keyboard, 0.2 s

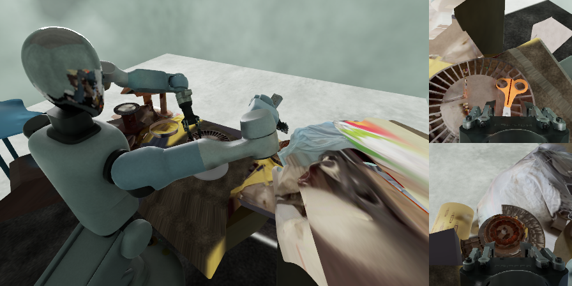R 344 654 1016, 52 71 48, 68 0 -74, 42. L -89 692 995, 30 77 -56, -88 0 -47, 42. Camera 841, 0 58 81, 100 0 0

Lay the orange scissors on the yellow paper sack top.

R> s1 L> d1 r1 s1 x1
